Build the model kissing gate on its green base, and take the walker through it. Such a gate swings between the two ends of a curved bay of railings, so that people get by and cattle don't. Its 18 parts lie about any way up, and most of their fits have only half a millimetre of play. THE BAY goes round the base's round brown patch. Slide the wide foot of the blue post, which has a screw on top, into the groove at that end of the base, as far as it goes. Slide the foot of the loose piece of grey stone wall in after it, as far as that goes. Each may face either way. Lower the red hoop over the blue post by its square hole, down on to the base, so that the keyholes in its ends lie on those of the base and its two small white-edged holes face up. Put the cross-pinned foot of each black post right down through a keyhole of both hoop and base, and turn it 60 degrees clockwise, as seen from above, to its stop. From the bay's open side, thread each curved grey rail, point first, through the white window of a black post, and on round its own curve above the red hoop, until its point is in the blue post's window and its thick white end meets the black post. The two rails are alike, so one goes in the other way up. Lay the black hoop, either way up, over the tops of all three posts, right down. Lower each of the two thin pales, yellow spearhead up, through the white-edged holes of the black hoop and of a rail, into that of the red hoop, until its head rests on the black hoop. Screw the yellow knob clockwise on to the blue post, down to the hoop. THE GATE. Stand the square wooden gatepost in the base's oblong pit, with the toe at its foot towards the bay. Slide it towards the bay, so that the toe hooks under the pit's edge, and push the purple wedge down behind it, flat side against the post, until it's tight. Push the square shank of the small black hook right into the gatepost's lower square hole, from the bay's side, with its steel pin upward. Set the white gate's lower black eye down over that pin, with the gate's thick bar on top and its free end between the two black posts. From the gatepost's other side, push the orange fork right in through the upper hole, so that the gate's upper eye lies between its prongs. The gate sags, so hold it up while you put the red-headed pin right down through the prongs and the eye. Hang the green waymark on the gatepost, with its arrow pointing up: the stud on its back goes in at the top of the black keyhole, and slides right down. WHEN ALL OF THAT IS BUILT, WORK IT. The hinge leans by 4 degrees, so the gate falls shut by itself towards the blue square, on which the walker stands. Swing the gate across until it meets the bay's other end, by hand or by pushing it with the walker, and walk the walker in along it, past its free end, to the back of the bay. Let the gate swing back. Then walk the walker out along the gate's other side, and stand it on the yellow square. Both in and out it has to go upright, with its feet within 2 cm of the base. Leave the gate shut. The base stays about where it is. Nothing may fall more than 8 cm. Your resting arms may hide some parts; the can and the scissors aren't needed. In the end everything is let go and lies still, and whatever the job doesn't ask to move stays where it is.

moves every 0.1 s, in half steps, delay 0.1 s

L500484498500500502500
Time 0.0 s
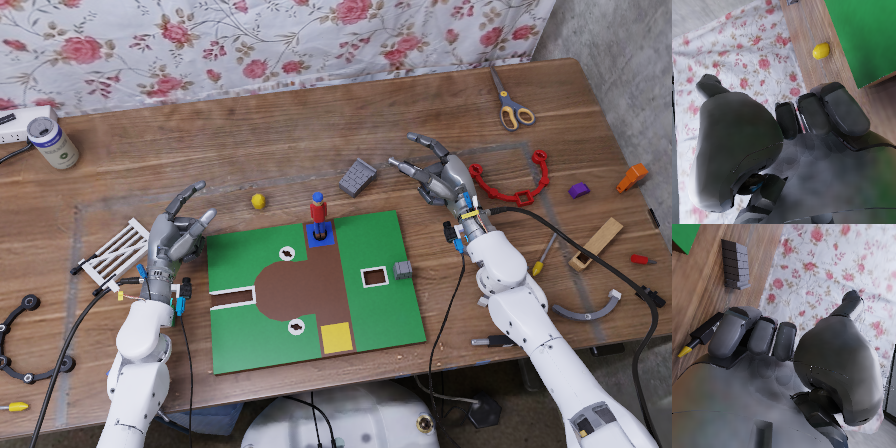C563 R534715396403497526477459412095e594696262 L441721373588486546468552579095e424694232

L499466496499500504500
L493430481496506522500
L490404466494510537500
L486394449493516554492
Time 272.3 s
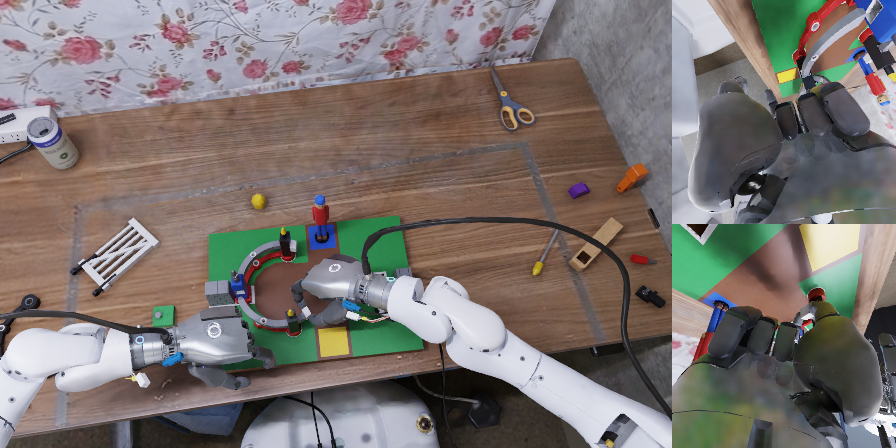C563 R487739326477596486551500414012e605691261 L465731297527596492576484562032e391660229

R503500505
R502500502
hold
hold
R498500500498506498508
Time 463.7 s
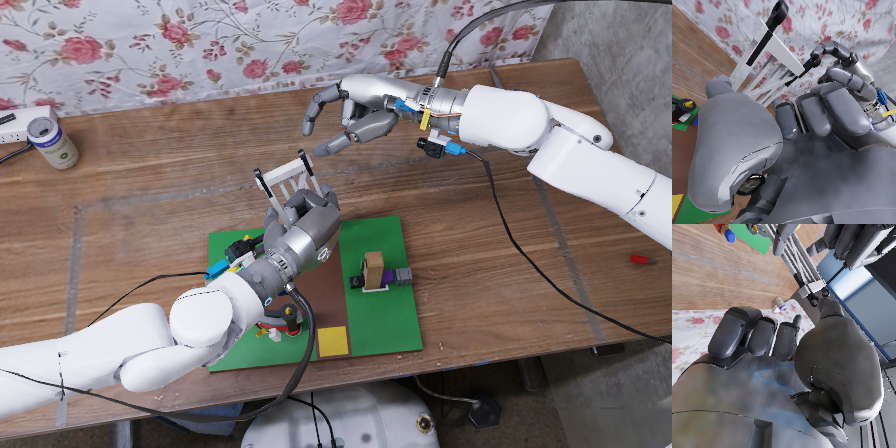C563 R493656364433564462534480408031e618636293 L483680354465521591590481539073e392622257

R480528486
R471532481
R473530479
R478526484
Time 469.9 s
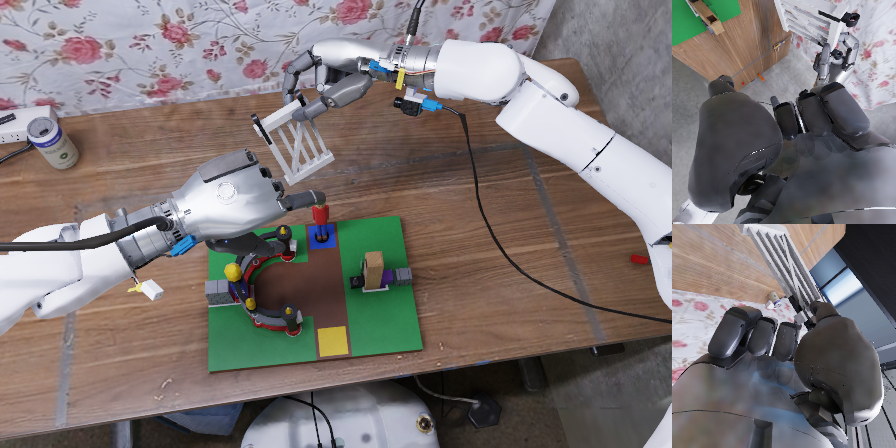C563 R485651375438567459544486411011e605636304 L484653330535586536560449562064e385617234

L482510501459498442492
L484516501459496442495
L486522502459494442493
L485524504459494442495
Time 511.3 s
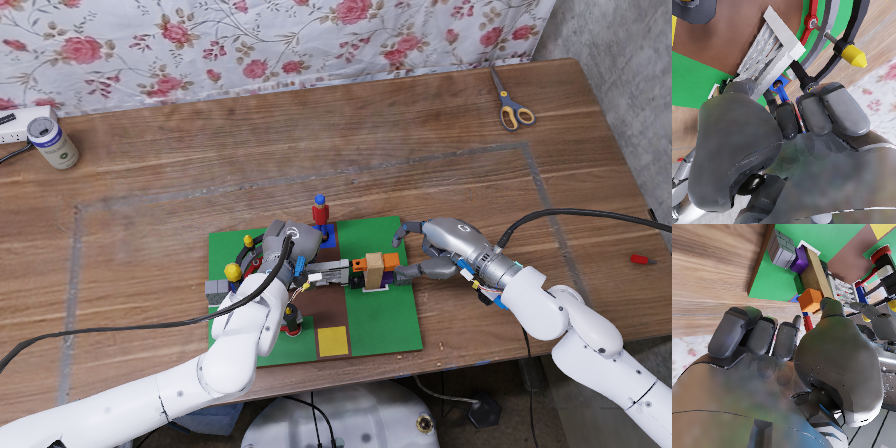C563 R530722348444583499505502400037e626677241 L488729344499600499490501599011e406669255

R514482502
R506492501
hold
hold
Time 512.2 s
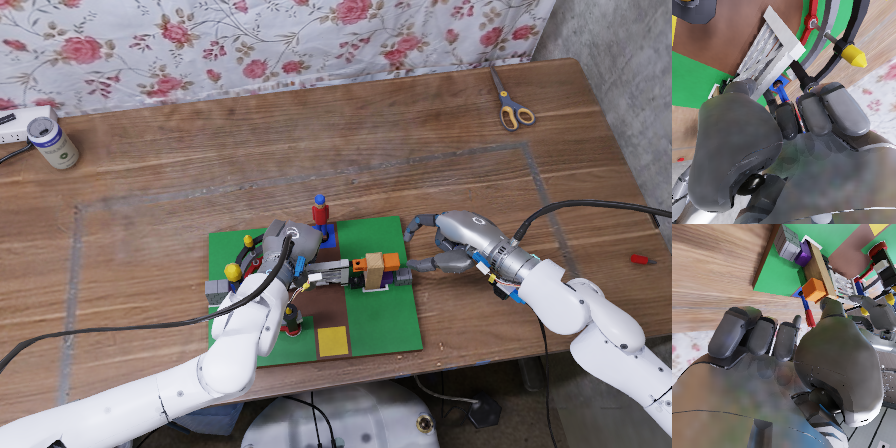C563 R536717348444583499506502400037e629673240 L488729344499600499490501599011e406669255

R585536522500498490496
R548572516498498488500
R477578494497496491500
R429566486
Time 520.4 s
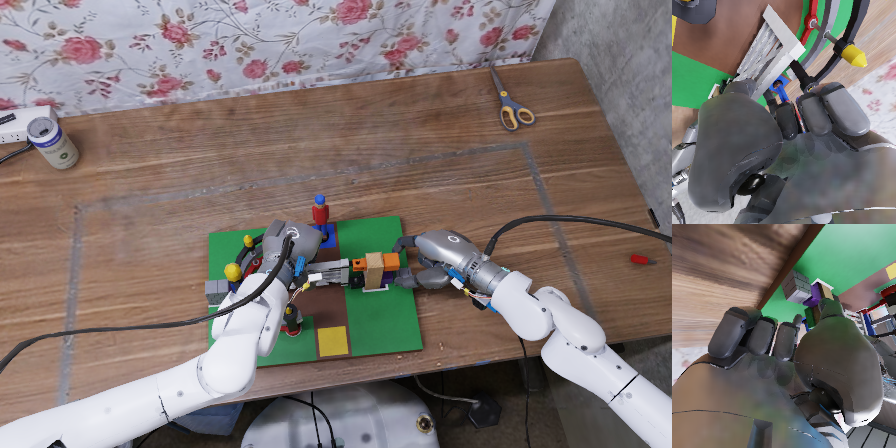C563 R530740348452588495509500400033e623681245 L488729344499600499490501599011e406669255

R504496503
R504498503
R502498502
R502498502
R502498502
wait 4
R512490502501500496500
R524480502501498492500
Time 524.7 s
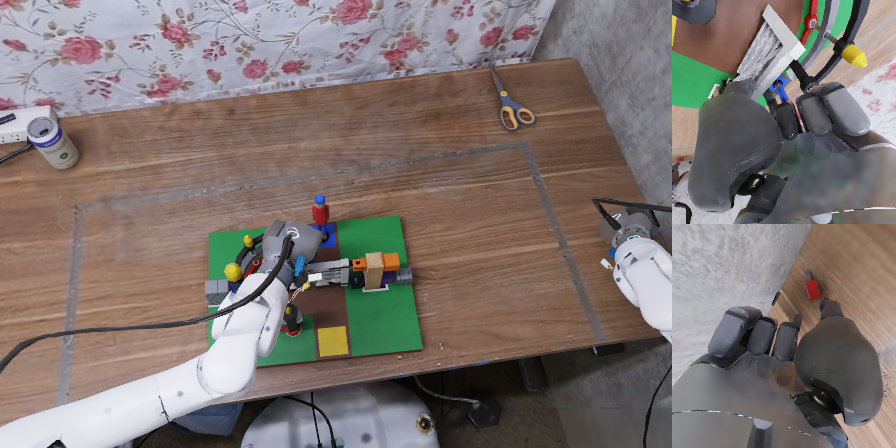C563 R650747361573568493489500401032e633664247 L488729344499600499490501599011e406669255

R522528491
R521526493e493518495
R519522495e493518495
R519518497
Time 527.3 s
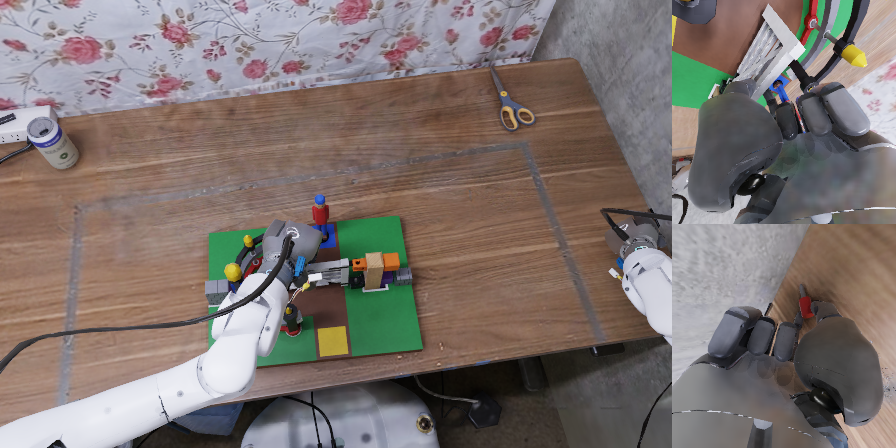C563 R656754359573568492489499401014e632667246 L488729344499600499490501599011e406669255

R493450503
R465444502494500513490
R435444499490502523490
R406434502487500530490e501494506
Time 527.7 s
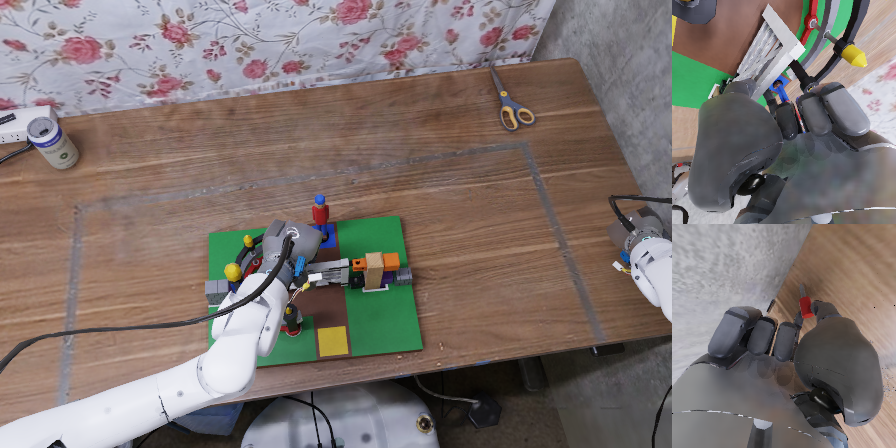C563 R651746358568573488488494401014e634662246 L488729344499600499490501599011e406669255

R384436501484498536490e498502514
R373436505487494540490
R375438505487492538490
R376444499486492536490
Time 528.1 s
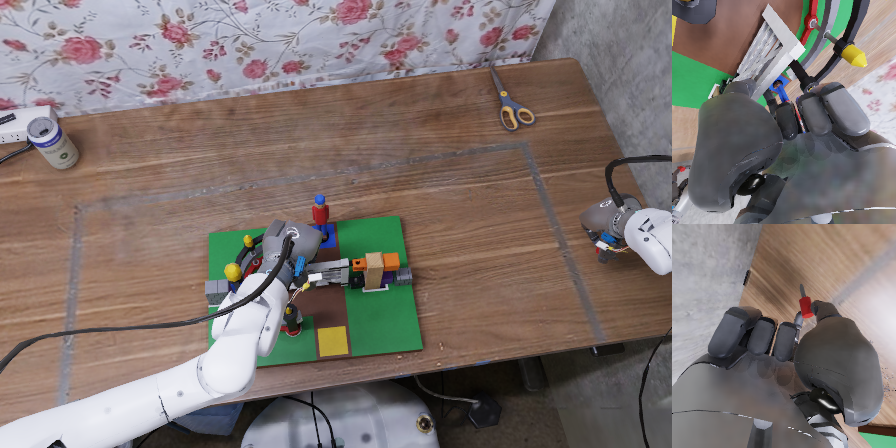C563 R627736356547586478494479402014e634661249 L488729344499600499490501599011e406669255

R374448501488490536490
R370454498487486538490
R371458497488484536490
R373458497490484535490
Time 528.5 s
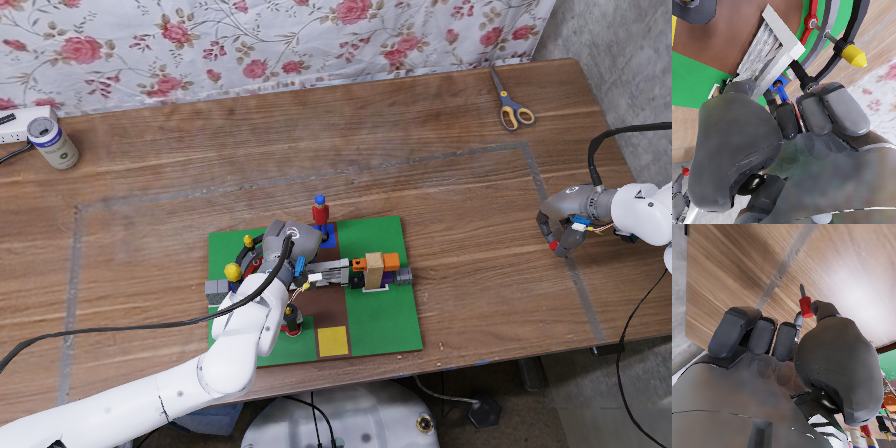C563 R600726354523593471509468406014e631663256 L488729344499600499490501599011e406669255

R369460494490482535490
R369462494492480535490
R369462494494478536490
R369464492494478536490
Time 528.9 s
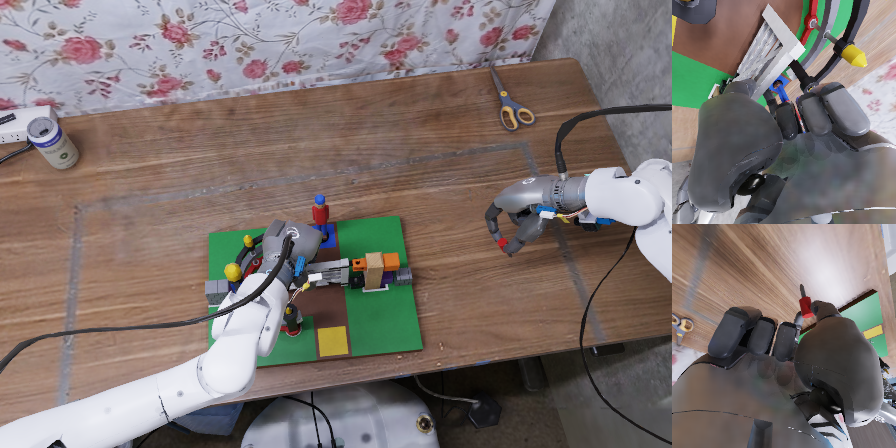C563 R573719352503594466530467411014e626667263 L488729344499600499490501599011e406669255

R369464492494478534490e470512546
R368466492496476534490e465510549
R369470492499474532490
R368476490499472532490
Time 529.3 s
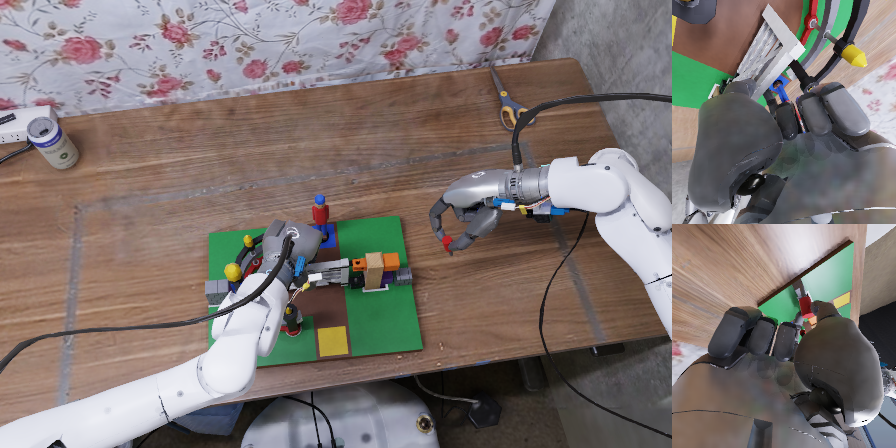C563 R546712350486591462552475419014e619671272 L488729344499600499490501599011e406669255

R368476490499472532490
R384482493501476529490
R397488495502478525490e443506547
R421502497501482518490e451500538
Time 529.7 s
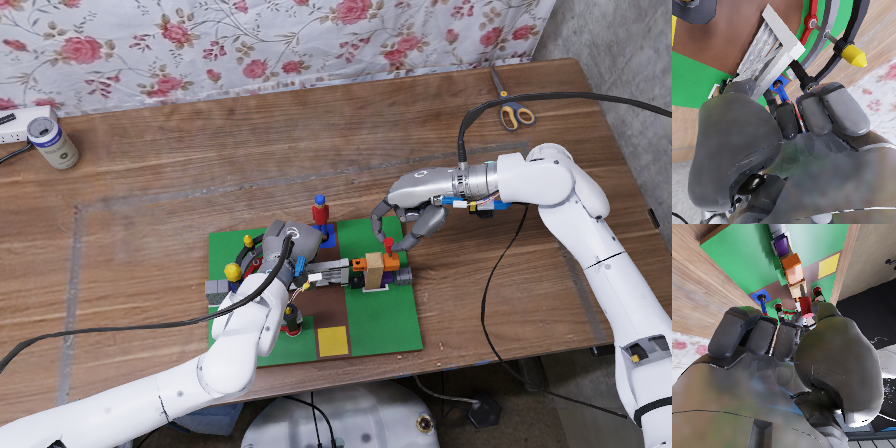C563 R520708347473587458571488430014e606677281 L488729344499600499490501599011e406669255

R440514496502486512490
R464520498501492508490
R484520499
R498510502
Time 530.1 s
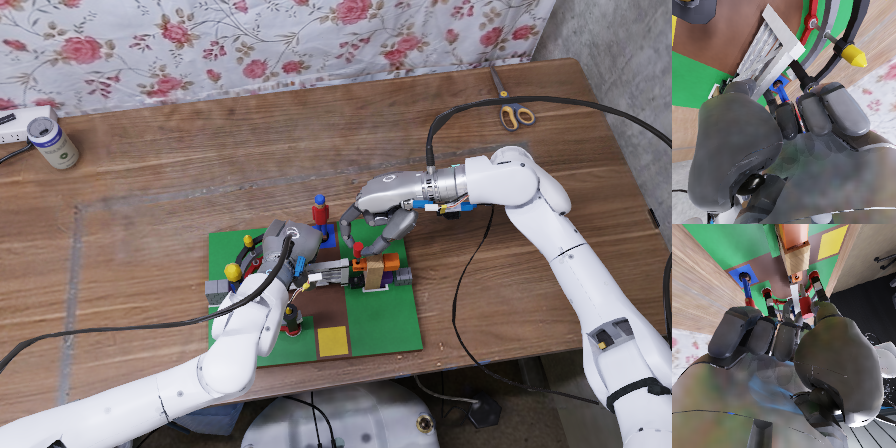C563 R510710346470585457577495437014e598678286 L488729344499600499490501599011e406669255

hold
hold
hold
L501500496506500501493
L501498492512500502493
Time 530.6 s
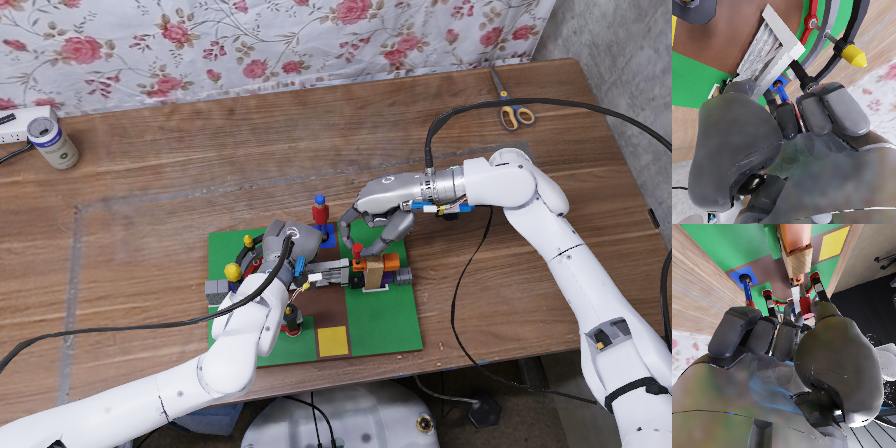C563 R509711347470585456577495436014e597678286 L488729344499600500490500599011e406670254

L502500490510500502493
L501502492508500501493
L501500496
L501502496
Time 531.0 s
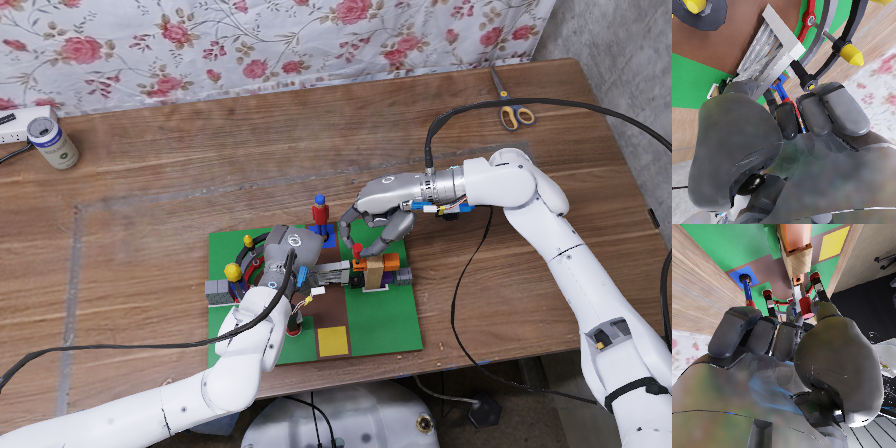C563 R509711347470585456577495436014e597678286 L489729343498600507490493599011e405671252

hold
hold
R502502502504500503490
R502504502507500505490
R504510503506500503490
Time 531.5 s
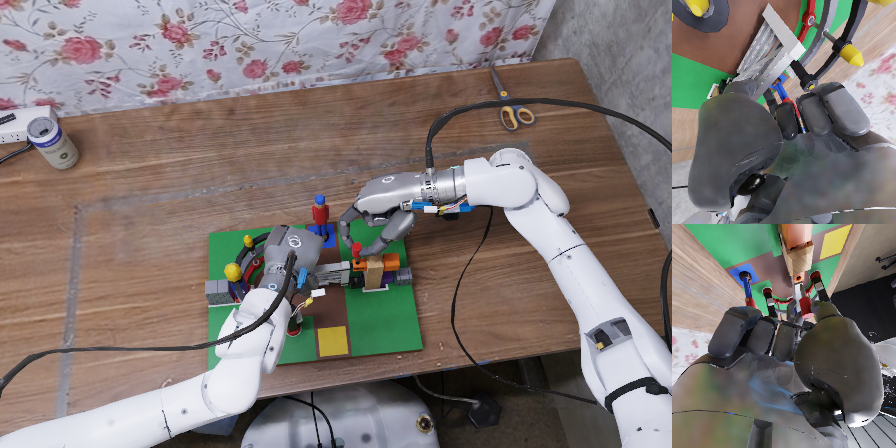C563 R509711347468585458577498437014e597678286 L489729343498600507490493599011e405671252

R504512501
R502512500
R500512500
R500514498
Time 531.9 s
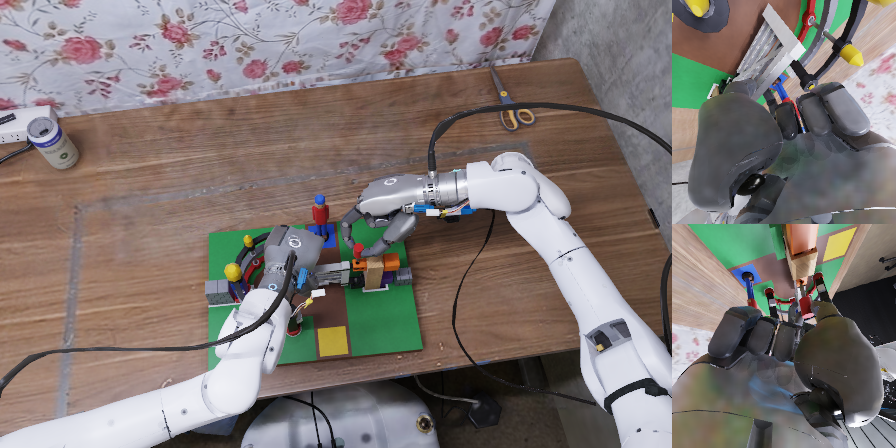C563 R510713347467586460577500437014e597679286 L489729343498600507490492599011e405671252

R500516498
R498514498
R498512498
R500510498
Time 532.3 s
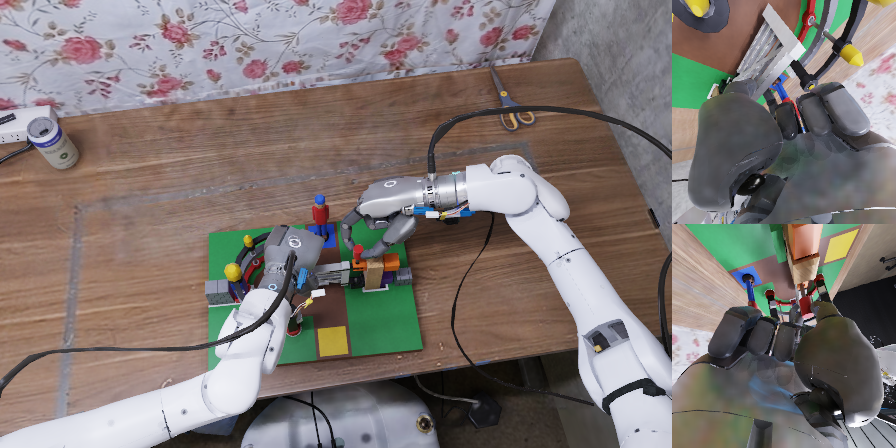C563 R510714347467586460577500437014e597679286 L489729343498600507490492599011e405671252

R500508498
R500506498
R500506498
R500506498
R500506498
R500504500
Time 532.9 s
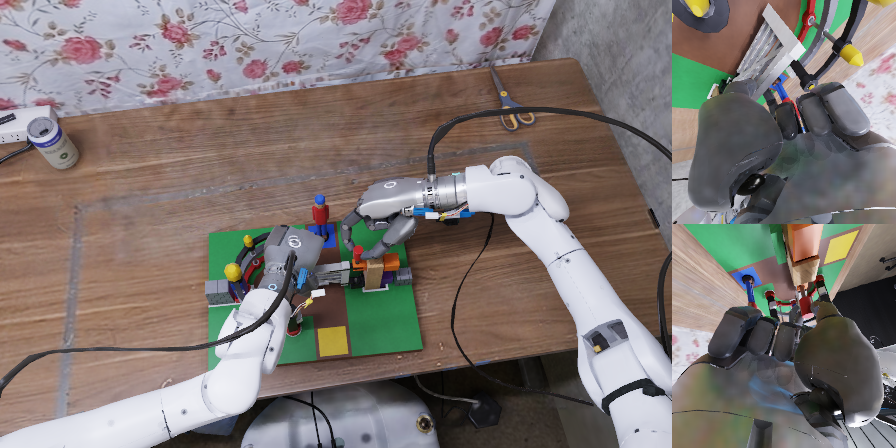C563 R510715347467586460577500437014e596679286 L489729343498600507490492599011e405671252

hold
hold
hold
hold
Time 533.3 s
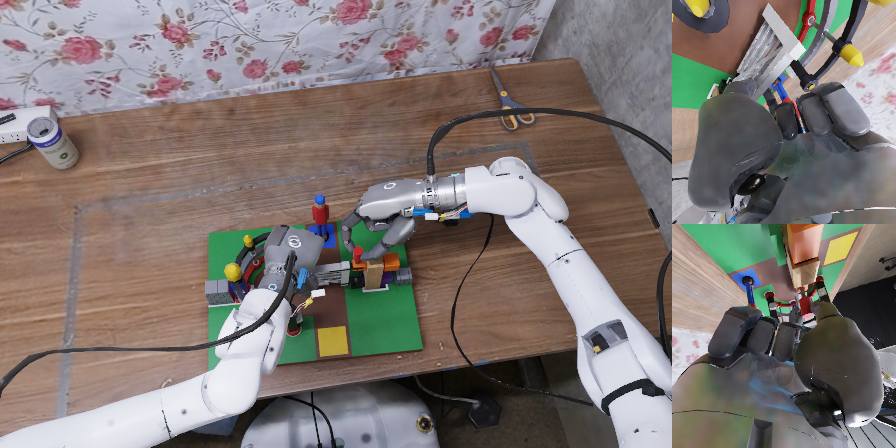C563 R510716347467586460577499437014e596679286 L489729343498600507490492599011e405671252

R500502500
R500504500502500498490
R500508500
R500510500
R500514500
R502516500
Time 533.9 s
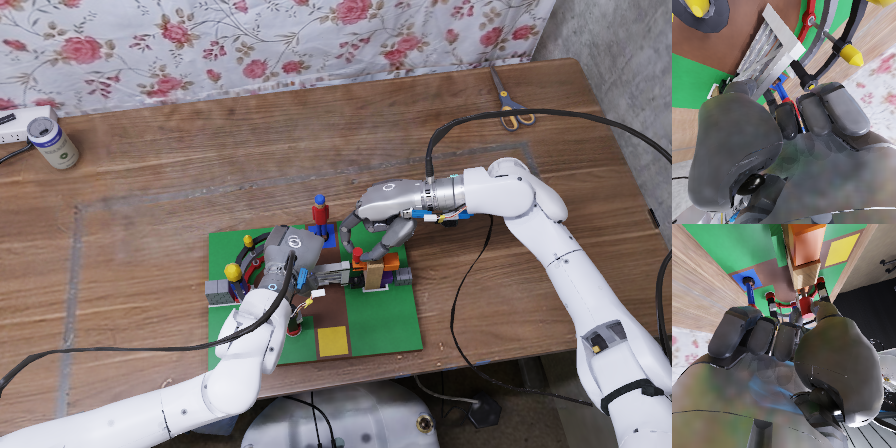C563 R510716347468586461578500437014e596679286 L489729343498600507490492599011e405671252

R502516500
R502514500
R502512500
R502512500
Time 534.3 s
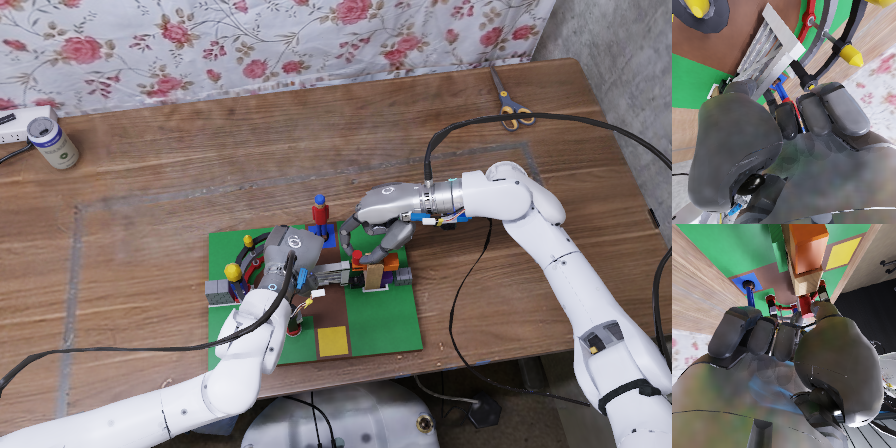C563 R510719346468586461578500437014e595680286 L489729343498600507490492599011e405671252

R502508500
R502504500
hold
hold
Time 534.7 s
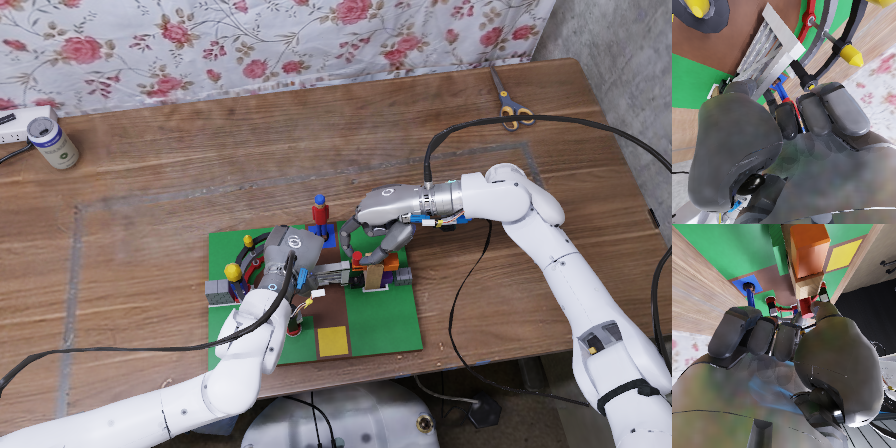C563 R510720346468586460578500437014e595680286 L489729343498600507490492599011e405671252

R502502500498500498520
R500502500500500498520
R500500500500500498513
hold
hold
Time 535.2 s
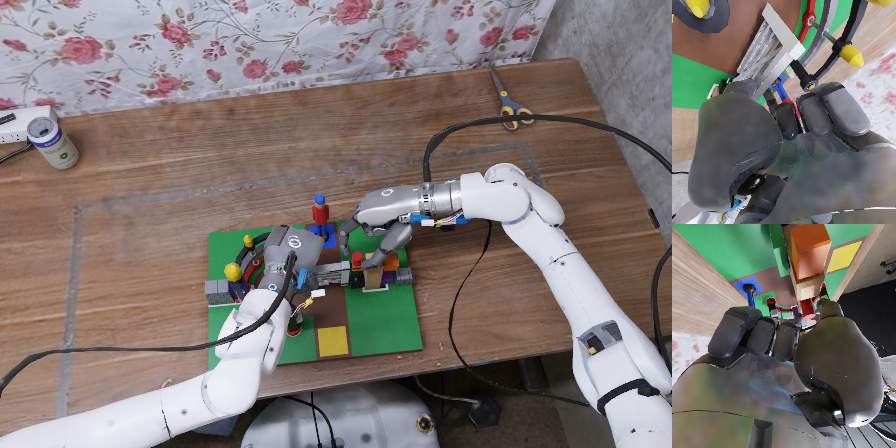C563 R510721347469586460577499437028e595680286 L489729343498600507490492599011e405671252

hold
hold
R503494505
R505486507
R506478511
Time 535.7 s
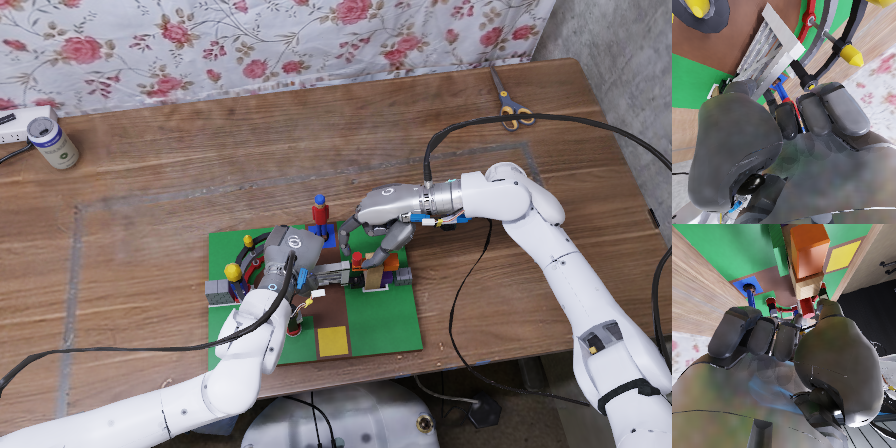C563 R510720347469586460577499437028e595679286 L489729343498600507490492599011e405671252

R508476512
R510470516
R513466518
R510470516
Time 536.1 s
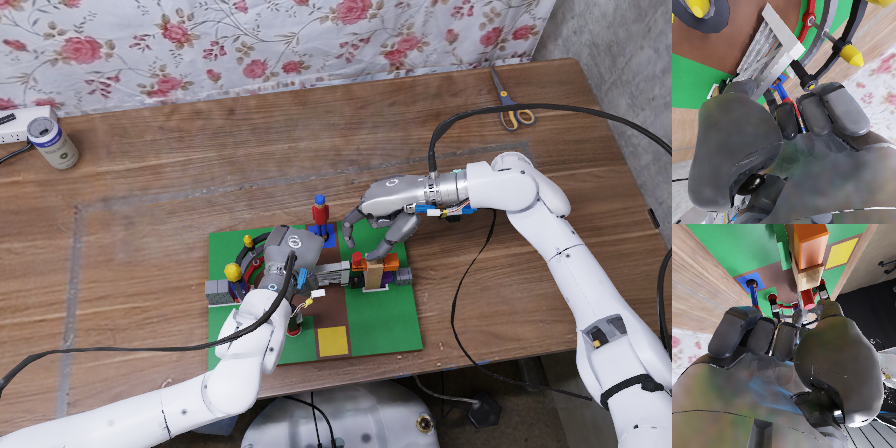C563 R512715349469586460578498437028e596678288 L489729343498600507490492599011e405671252

R508480513
R503490507
R501496504
hold
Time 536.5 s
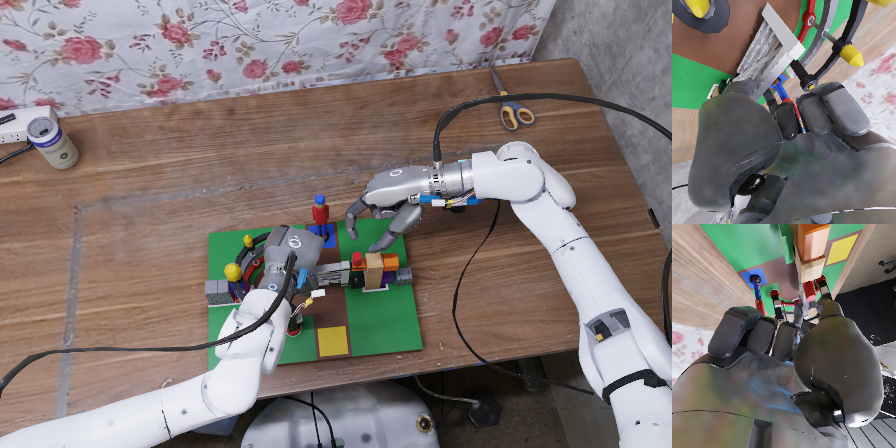C563 R513712351469586460578498437028e596676289 L489729343498600507490492599011e405671252

hold
L500500500500500500521
L500500500500500500521
L500500500500500500514
L497496504
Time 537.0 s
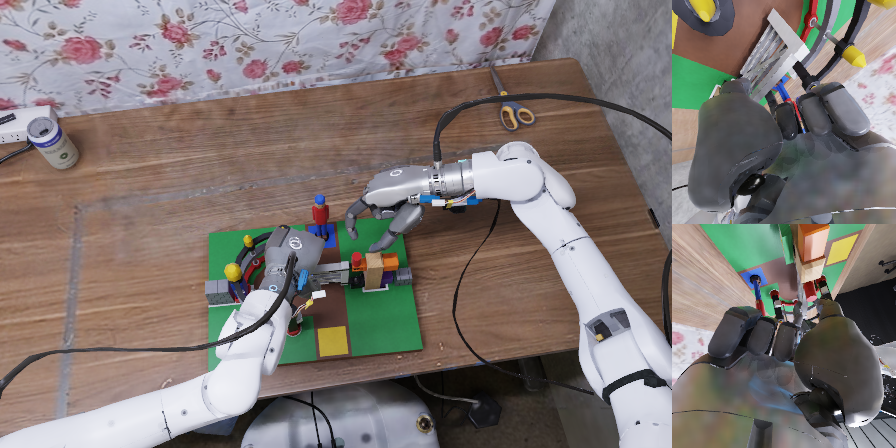C563 R513712351469586460577498437028e596676289 L489730342498600507490493599025e405671252

L497496504
L497496504
L497496504
L497488504
L498482502
L500472502
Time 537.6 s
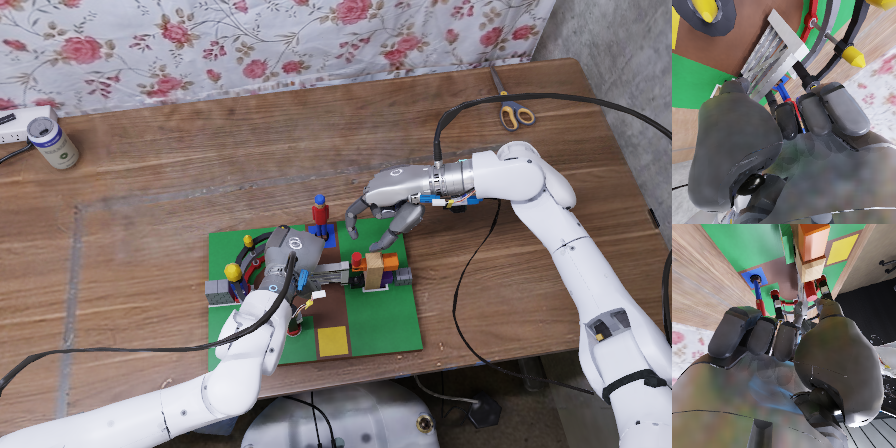C563 R513712351469586460577499437028e596676289 L489729342498600506490493599026e405671252

L500468502
L500460502
L500456502
L500464502
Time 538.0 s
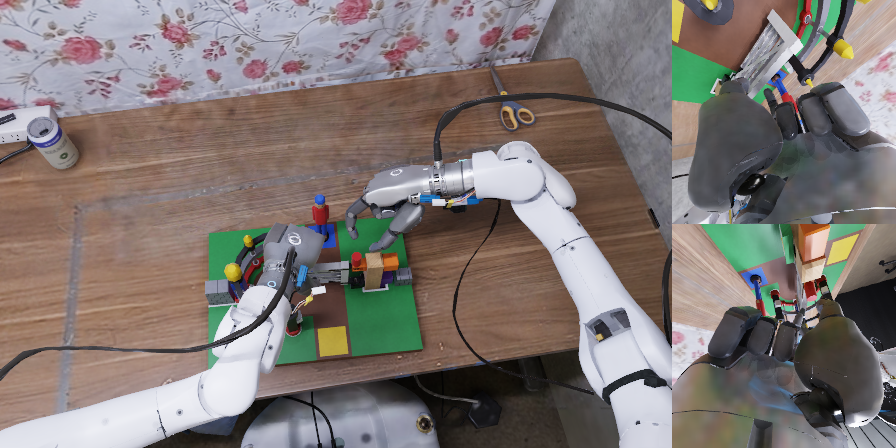C563 R513712351469586460577499437028e596676289 L489723341498600506490494599026e404669253

L499474504
L498488502
L497494504
L497498504
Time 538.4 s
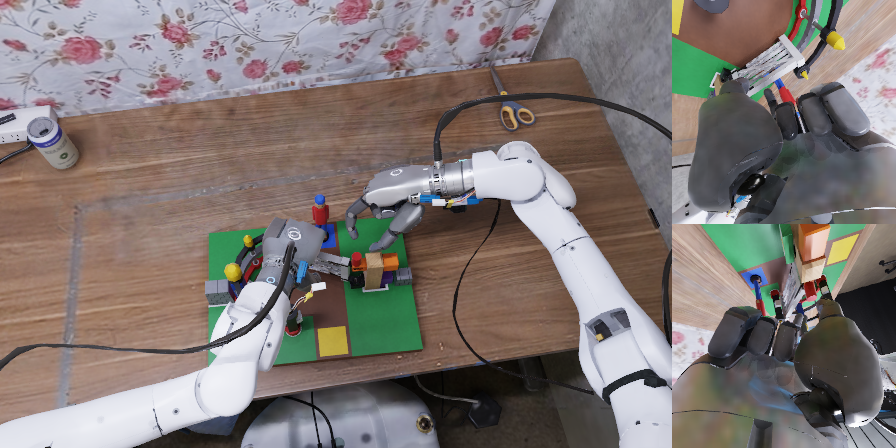C563 R513712351469586460577499437028e596676289 L489719341498600507490493599026e404668254

L497498504
L498498502
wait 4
R497488504502502498500 L498484502498498498500
R493476507 L495468503497498495500
R476460524512508488500 L477446506491490480500
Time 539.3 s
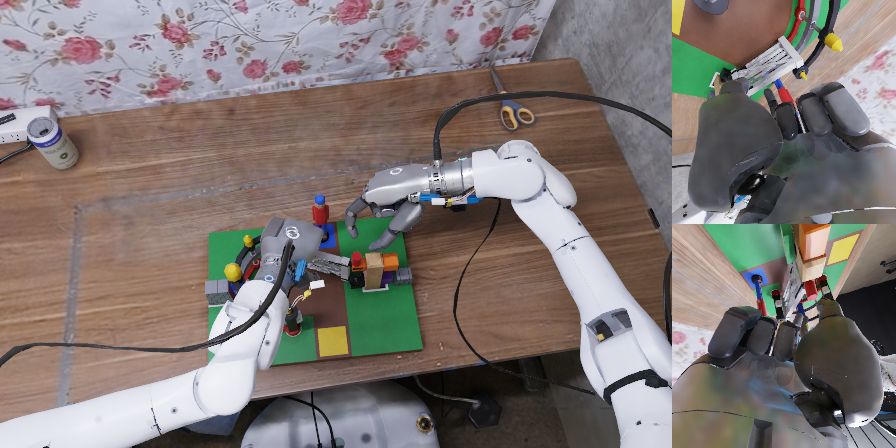C563 R513710351470587461577498436028e597676289 L489717341499600505489494599026e403666253

R460454542522514479500 L460434509483480467500
R442446553531516475500 L444428517480474462500
R435456560533520471500 L440432518479474458500
R431464551531516475500 L429440523475470453500
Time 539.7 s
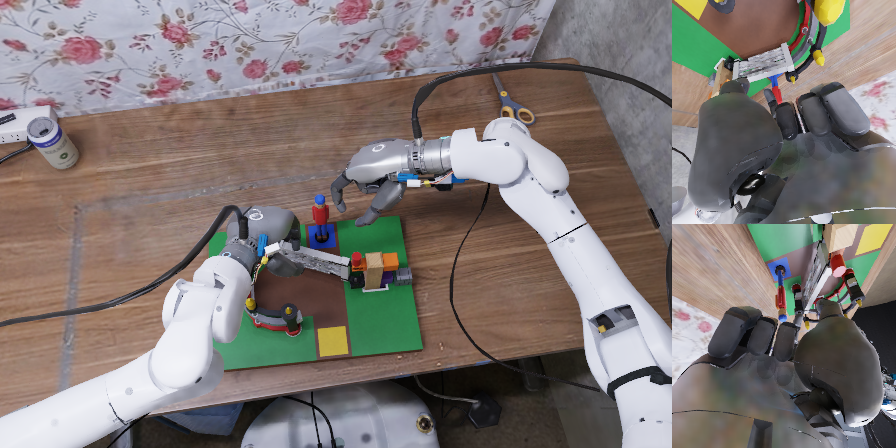C563 R506703362482596479568496426028e597674291 L481707341523597491477515596026e398662249

R434476542526512476500 L420446527473466453500
R450494532519510481500 L412452528472464451500
R460504522514508486500 L411458526472464449500
R476516510508504491500 L407466525470464450500
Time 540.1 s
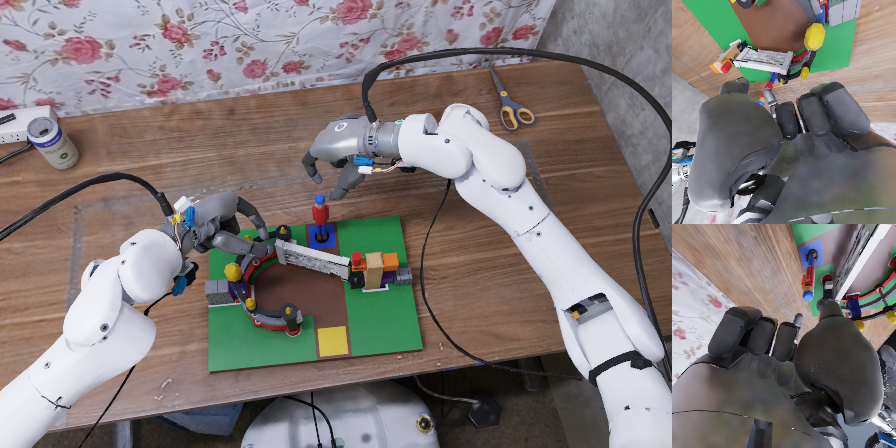C563 R496699371496600496560500420028e591672295 L470699343554581480469542585026e394660241

R484518499503500496500 L409472521468464450500
R492512497 L415482520470466450500
R495508495 L424490516471468453500
R495506495 L437500512474474461500
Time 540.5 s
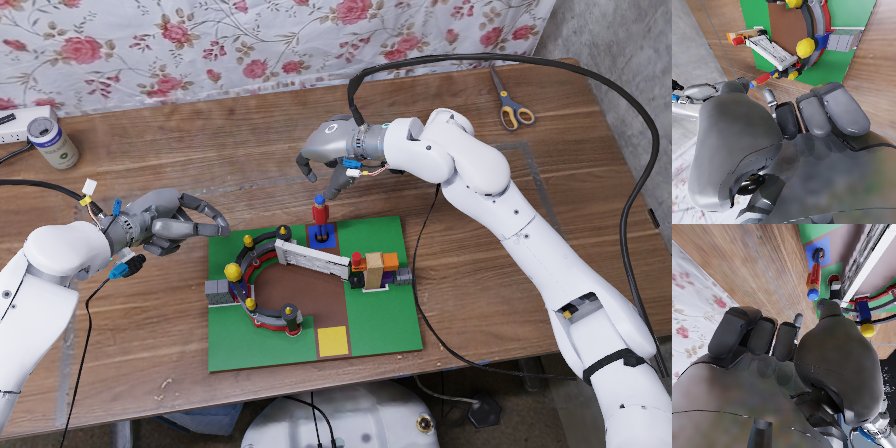C563 R493702373500600500558500418028e588673296 L452693347586547482473573562026e393661236

R495506495 L450504510479480468500
R495504495 L468506507485486479500
R497504495 L481510503492490487500
R498504498 L496506499497496493500
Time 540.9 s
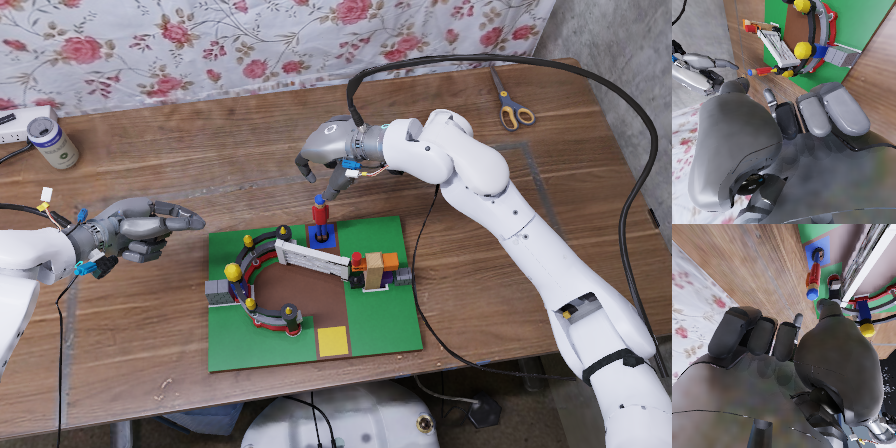C563 R493702373500600500558500419028e588673296 L443693349595527489481585549026e394663236

R498502498 L500506500
hold
hold
L502504500
L502504500
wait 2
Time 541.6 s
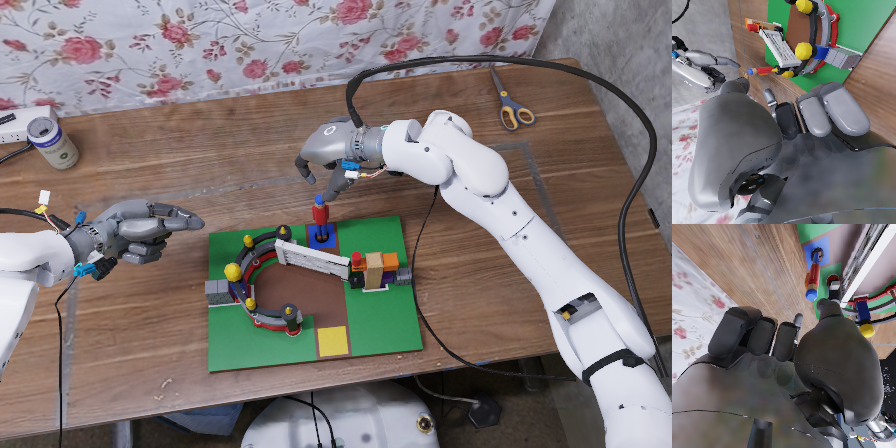C563 R493703373500600500558500419028e588673295 L443693349596525489483586548026e394664236

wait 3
R498508500502504500500
R496516497502508498500
R497532495
R497540495
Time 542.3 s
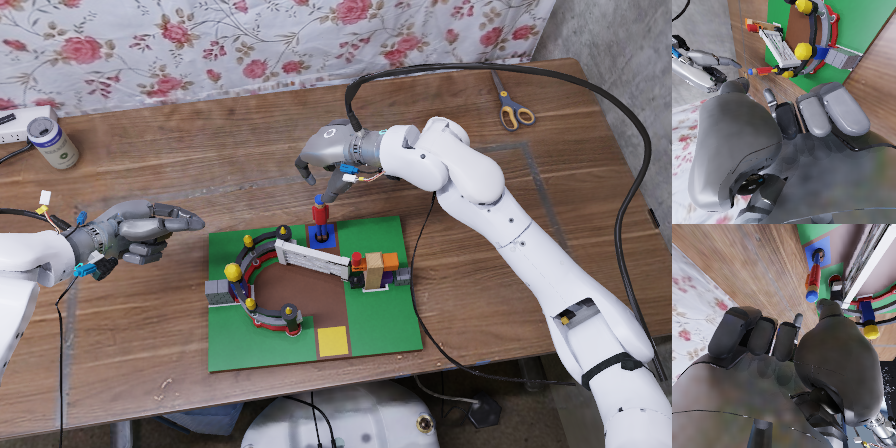C563 R492705373500600501555501417028e588674294 L443694349596525489483586548026e394664236

R502540498
R502532500
R504526501
R502524500
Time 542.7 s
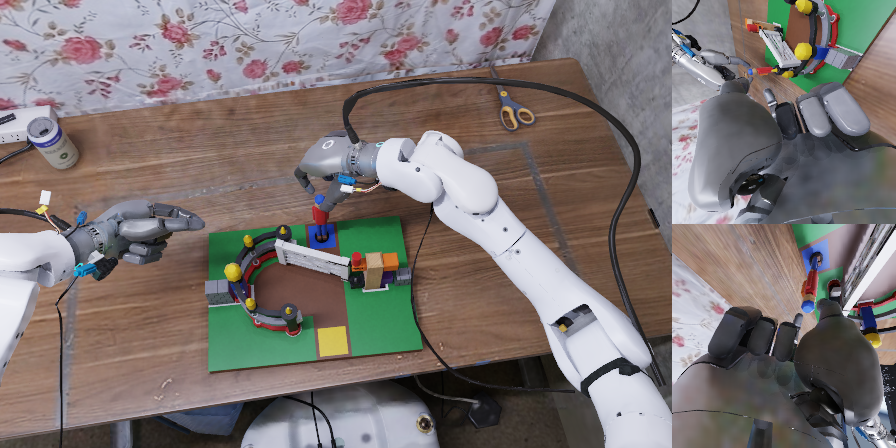C563 R492711372500600501555501417028e588676293 L443694349596525489483586548026e394664236

R502522500
R504518501
R502510500
R502504502
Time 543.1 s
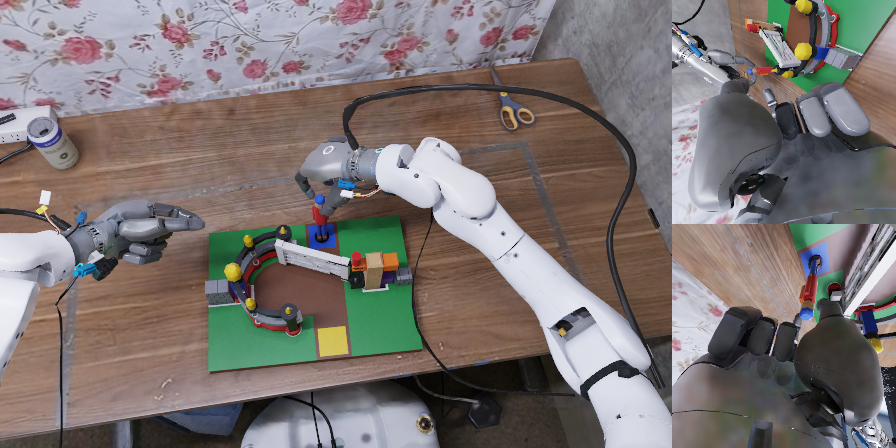C563 R492715372500600501555501417028e588677292 L443694349596525489483586548027e394664236

hold
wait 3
R502498502
R503498505
R504500503500500500470
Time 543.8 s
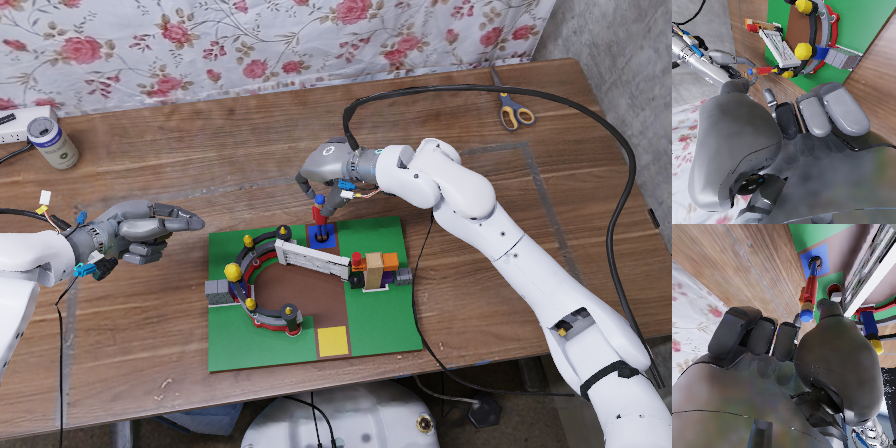C563 R492715372500600501555500417028e588677292 L443694349596525489483586548027e394664236

R502500502500502500470
R502500500500502500485
R502500500500500500485
R500500500500500500485
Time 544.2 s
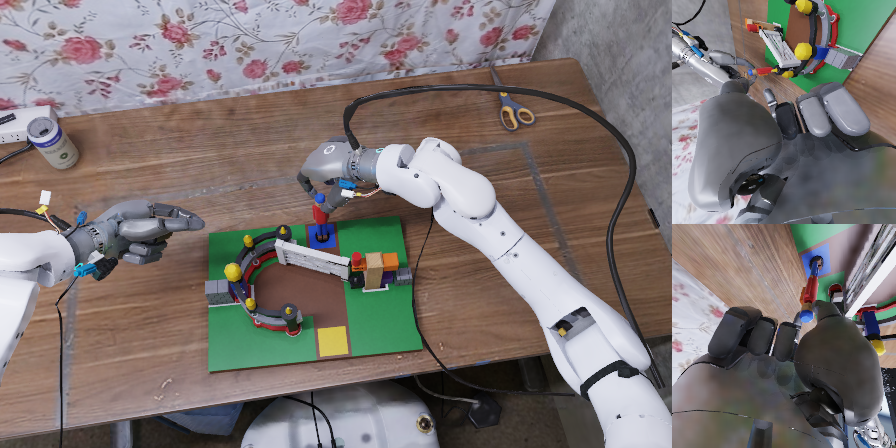C563 R492715373500600501555501416017e588677292 L443694349596525489483586548027e394664236

hold
hold
hold
hold
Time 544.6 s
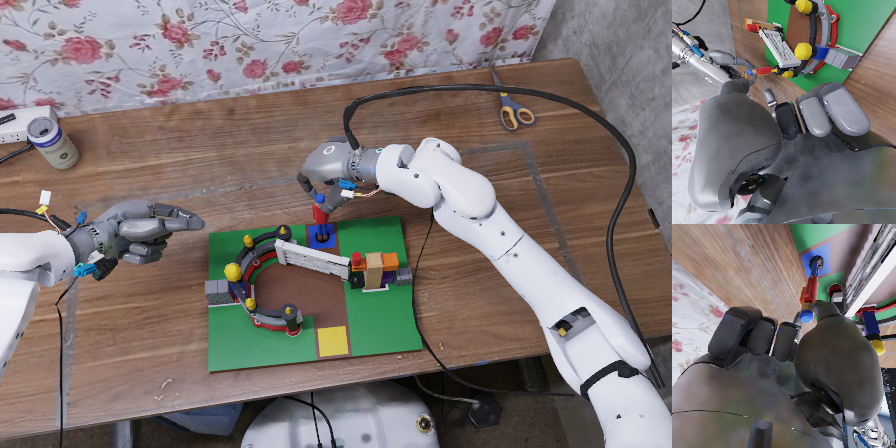C563 R492715373500600501555501416017e588677292 L443694349596525489483586548027e394664236

R499496492
R497492483504500499490
R492492464
R486496449
R483500444
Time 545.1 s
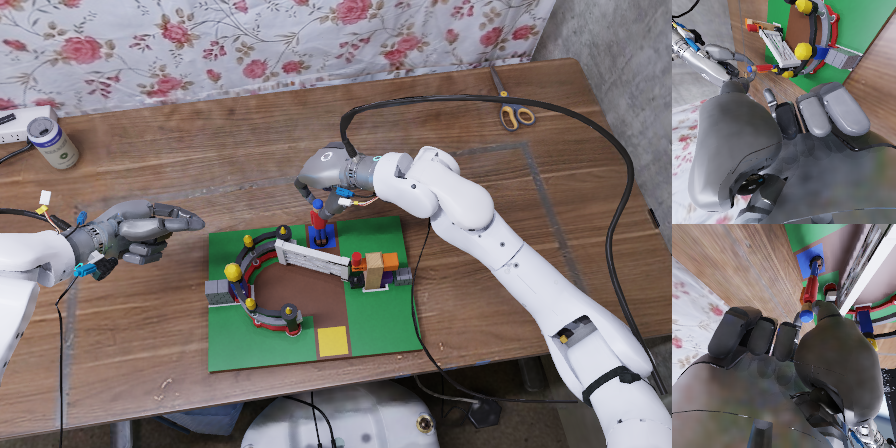C563 R491714368501600503555502416017e589679289 L443694349596525489483586548027e394664236

R482500448
R485500455
R484500461
R480502464
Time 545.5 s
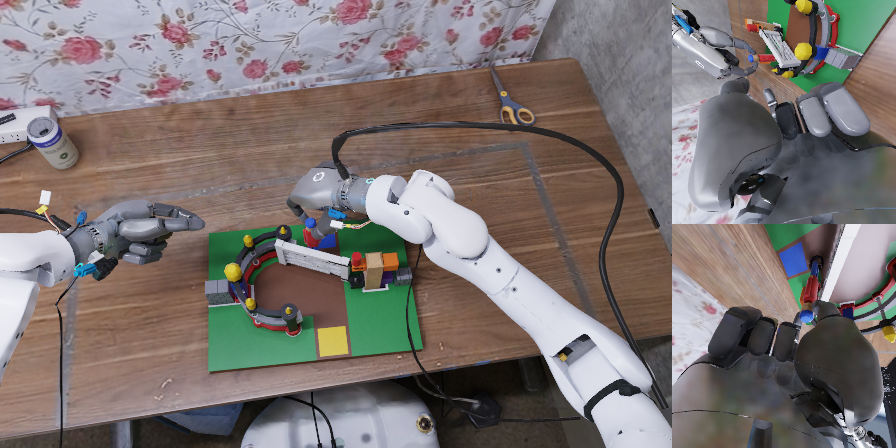C563 R488714359501600503554502416017e590683285 L443694349596525489483586548027e394664236

R476502463
R472500459
R473500455
R475500453
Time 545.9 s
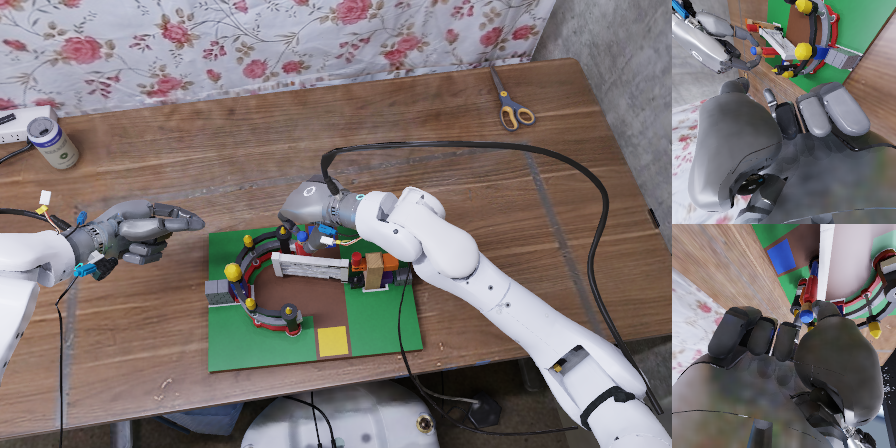C563 R484714352501600503554502416017e589686283 L443694349596525489483586548027e394664236

R478502452
R479502454
R481500454
R481500458
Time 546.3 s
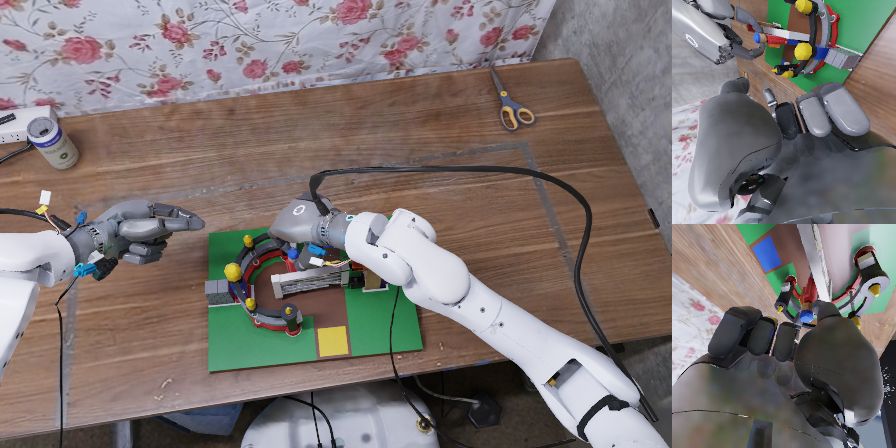C563 R481714343501600503554502416017e587688280 L443694349596525489483586548027e394664236

R480500464
R484500473
R487500480
R494500489
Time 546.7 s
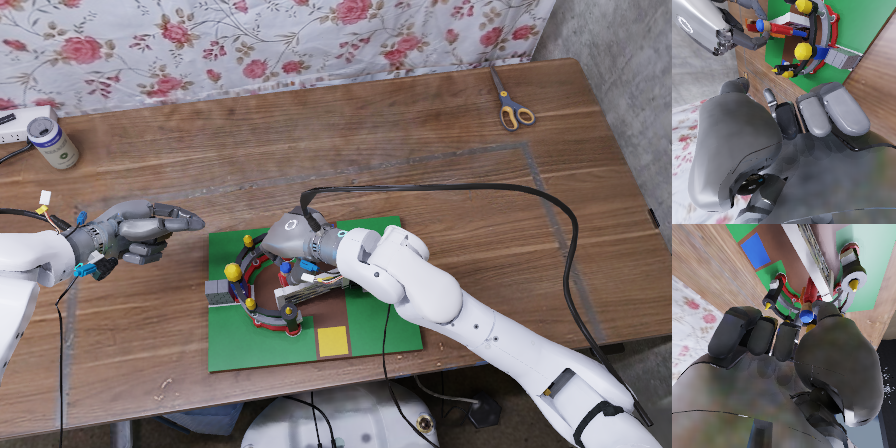C563 R478714338501600503555502416017e586690278 L443694349596525489483586548027e394664236

R495500493
hold
hold
R497500495500500502507
R495500491
